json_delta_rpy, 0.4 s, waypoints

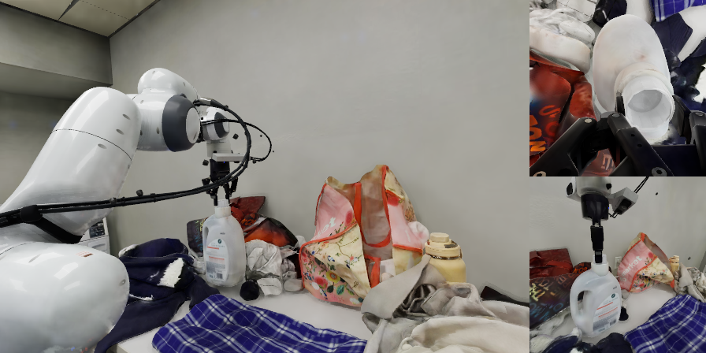R 624 314 329, -3 -2 -100, -95 31 2, 46. Camera -80 -424 445, 80 60 -3, 60 -80 -6

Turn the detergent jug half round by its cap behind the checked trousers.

{"arm": {"position": {"x": -31.8, "y": -88.9, "z": 42.7}, "rotation": {"roll": 1.1, "pitch": -1.4, "yaw": -27.6}, "grip": 0.07}}
